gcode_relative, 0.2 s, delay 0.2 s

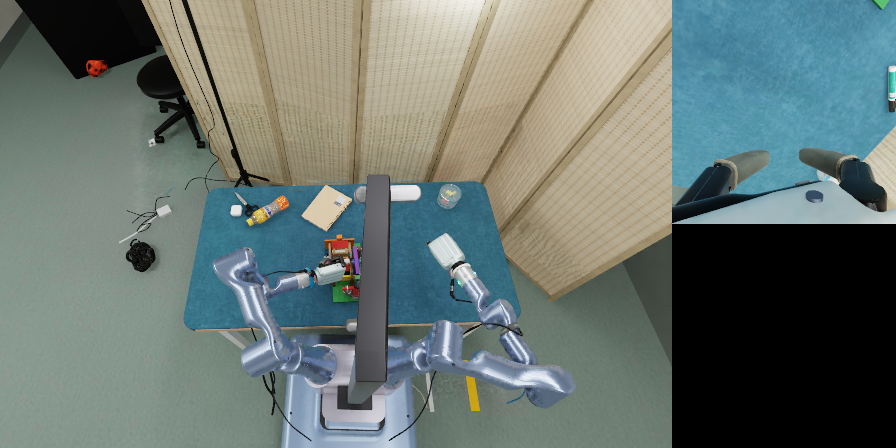R 366 -303 270, 32 -4 -95, 80 55 25, 24, tips -6 73 133, -4 121 140, -12 86 85, -30 86 81, -49 91 78. L 386 68 173, 86 -4 -51, -12 -99 -12, 32, tips -8 68 135, -6 123 142, 5 86 85, 23 87 81, 41 93 78. Camera -154 43 1403, 49 1 -87, -1 -100 -1

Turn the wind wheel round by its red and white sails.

T1 G91 G1 X0.0 Y0.0 Z0.0 A0.0 B0.0 C0.0 S27.9
T2 G91 G1 X8.4 Y0.3 Z-16.0 A0.0 B0.0 C0.0 S29.8
